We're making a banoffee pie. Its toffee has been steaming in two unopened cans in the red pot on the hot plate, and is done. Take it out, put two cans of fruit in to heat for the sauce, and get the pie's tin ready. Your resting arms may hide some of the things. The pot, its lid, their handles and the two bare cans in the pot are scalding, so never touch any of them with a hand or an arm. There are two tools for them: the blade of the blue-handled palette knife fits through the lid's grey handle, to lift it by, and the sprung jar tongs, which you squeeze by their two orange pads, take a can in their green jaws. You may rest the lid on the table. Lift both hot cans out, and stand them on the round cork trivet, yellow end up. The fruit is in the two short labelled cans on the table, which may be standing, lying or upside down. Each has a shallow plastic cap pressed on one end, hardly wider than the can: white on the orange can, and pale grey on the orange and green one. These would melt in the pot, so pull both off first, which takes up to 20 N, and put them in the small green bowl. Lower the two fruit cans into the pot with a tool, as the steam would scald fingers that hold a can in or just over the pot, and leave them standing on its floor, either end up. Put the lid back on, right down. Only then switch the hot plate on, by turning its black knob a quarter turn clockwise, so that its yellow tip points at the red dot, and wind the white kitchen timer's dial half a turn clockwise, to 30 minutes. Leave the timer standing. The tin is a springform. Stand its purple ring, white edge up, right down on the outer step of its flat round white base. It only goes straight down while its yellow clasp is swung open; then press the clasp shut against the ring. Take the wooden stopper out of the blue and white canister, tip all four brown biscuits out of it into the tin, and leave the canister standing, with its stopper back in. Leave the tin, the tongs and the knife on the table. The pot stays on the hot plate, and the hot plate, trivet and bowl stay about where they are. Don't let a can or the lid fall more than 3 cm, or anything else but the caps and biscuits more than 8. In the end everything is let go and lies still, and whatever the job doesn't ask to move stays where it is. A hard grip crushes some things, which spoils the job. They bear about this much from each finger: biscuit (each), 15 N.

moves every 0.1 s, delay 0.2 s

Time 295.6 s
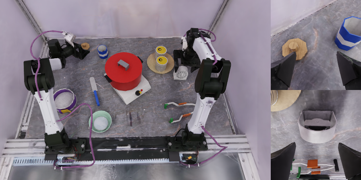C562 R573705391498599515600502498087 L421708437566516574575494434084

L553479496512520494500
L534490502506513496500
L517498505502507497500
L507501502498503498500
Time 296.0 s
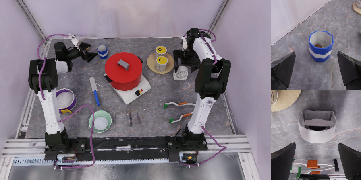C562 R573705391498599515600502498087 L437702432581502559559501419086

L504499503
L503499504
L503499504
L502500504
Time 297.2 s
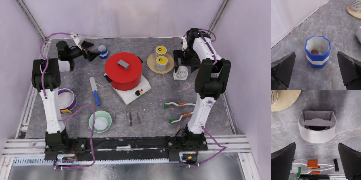C562 R573705391498599515600502498087 L440702433584500555555500416086

L499499501
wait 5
L504505503
L509511505501501501500
L515518508501502501500
L517523508501503500500
L516523507
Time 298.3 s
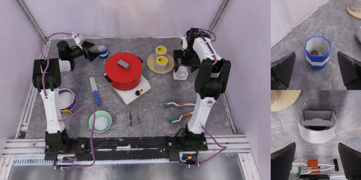C562 R573705391498599515600502498087 L441703434584500554554500416086

L512519507
L509512507
L507505507503499501500
L506503507503499501500
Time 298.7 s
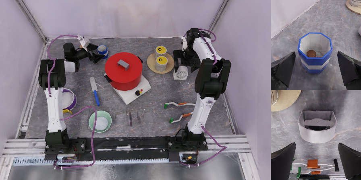C562 R573705391498599515600502498087 L446711436586501551551498414086

L505502505
L504505505
L504508503
L505510503
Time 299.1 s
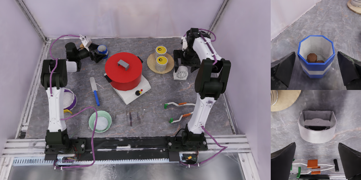C562 R573705391498599515600502498087 L448712437586501551551499414086

L505509503
L504505503
L502503502
hold
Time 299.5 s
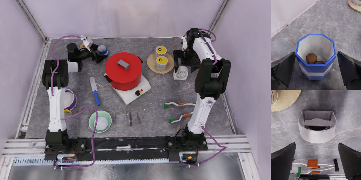C562 R573705391498599515600502498087 L450714438586501551551498414086

L499500502
hold
hold
hold
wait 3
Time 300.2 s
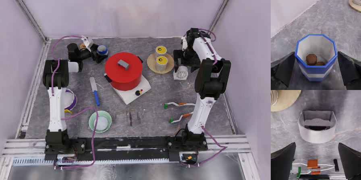C562 R573705391498599515600502498087 L450714438585501552552499415086

hold
hold
hold
hold
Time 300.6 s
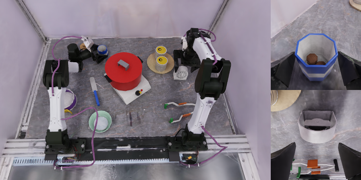C562 R573705391498599515600502498087 L450714438585501552552500415086

L500500500500501499460
L500500500500501500460
L500501499500501500460
L500501498499501500460
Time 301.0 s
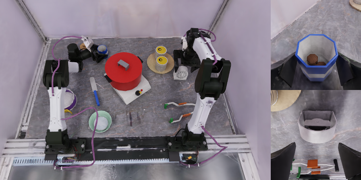C562 R573705391498599515600502498087 L450714439585500552552501415068

L500501499499500500460
L500501499499500500460
hold
hold
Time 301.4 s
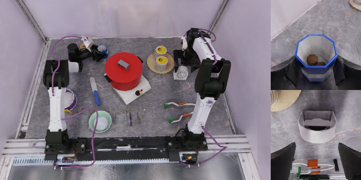C562 R573705391498599515600502498087 L450714439585500552552501415060

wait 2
L500494499
L499486498497500500490
L498473498496499501490
L496460497495498502490
L487458493494495508490
L479458490494492513490
L471466483494490518490
L466477477492489521490
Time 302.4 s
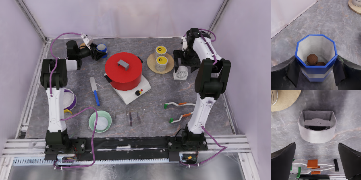C562 R573705391498599515600502498087 L449709437585507553553496415060

L461489469490490523490
L458495464488490525490
L456497457488493527490
L457495451488495527490
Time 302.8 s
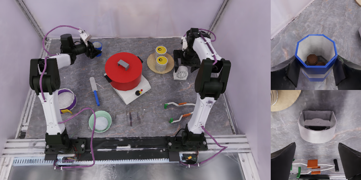C562 R573705391498599515600502498087 L442701432577525559561501421060

L456494445489497528490
L455495441489499528490
L454497437488501528490
L454497435488502527490
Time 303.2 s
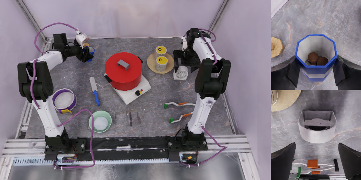C562 R573705391498599515600502498087 L431700420564550559564508424060

L453499432487504527490
L453499429486505526490
L453499427485507526490
L454500425485508525490
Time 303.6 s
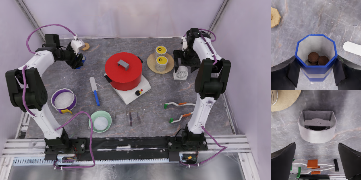C562 R573705391498599515600502498087 L419698403549570552561516422060

L455501422483510524490
L455501421483512523490
L456501421481513521490
L457502420480514520490
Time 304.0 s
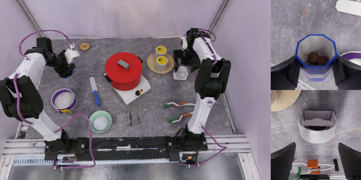C562 R573705391498599515600502498087 L405697383531587538550518416060

L460503419479515518490
L462504418478515516490
L469503427480513512490
L476503437483510508490
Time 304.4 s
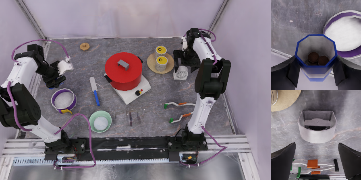C562 R573705391498599515600502498087 L394698366519596522540513409060

L487502456488508504490
L495501470491505502490
L500500481494504500490
L502500484496502500490
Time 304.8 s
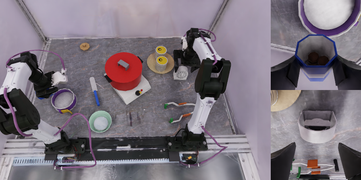C562 R573705391498599515600502498087 L386699351512599508531504405060

L502500486496501499490
L503500486496501499490
L503499488497500499490
L502499491
